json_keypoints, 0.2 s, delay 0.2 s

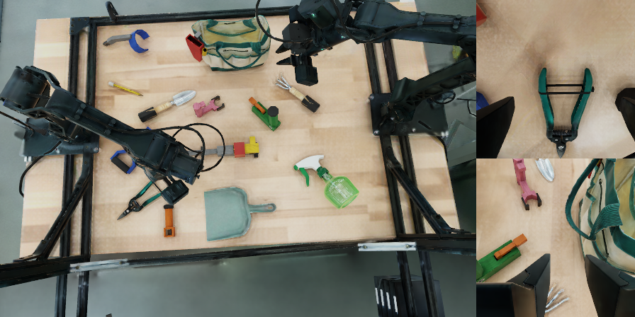R 120 -123 175, 7 66 -74, 99 2 11, 26. L -161 224 56, -17 19 -97, -79 -61 1, 79. Camera -319 11 986, 22 -1 -98, -6 -100 -1
{"right": {"points": [112.0, -202.2, 263.9, 97.3, -123.0, 172.0, 143.4, -122.1, 177.1]}, "left": {"points": [-141.0, 200.3, 172.2, -200.2, 193.5, 56.9, -121.5, 253.7, 55.4]}}

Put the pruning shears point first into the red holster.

{"right": {"points": [112.1, -202.1, 264.0, 97.2, -123.1, 171.9, 143.5, -122.1, 177.0]}, "left": {"points": [-149.0, 207.3, 132.5, -207.8, 200.3, 16.8, -128.6, 260.9, 15.9]}}
